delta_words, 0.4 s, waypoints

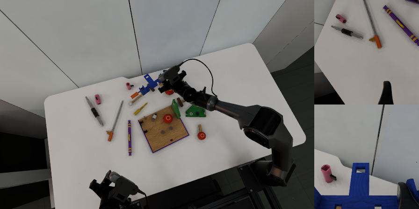R 36 724 382, -49 48 73, 80 -10 59, 32. L -152 647 -62, -15 79 60, 73 49 -47, 35. Camera 916, 0 95 31, 100 0 0

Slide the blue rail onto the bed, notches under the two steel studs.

R left 40 up 46 near 33 tipaway 5 ccw 13 tipright 1 close 32 L right 7 up 2 away 13 tipnear 1 cw 11 tipleft 8 close 1
